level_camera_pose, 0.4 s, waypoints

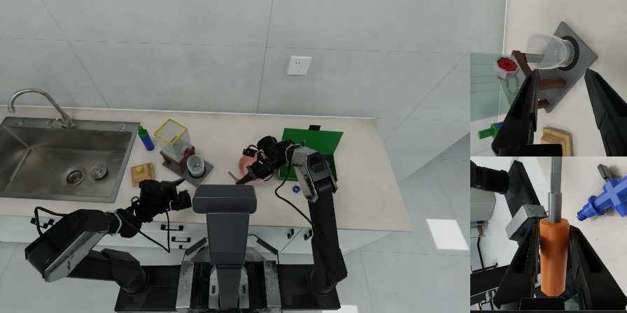R 28 852 403, -80 51 -31, 36 83 44, 22. L -181 805 365, 47 53 70, 13 75 -65, 40. Camera 981, 1 85 52, 100 -1 0
R507713351420551469536583544022 L455701341547553570513575435040

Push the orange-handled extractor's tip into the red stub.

R495712346419541458532591527000 L468703335550552569495582442041
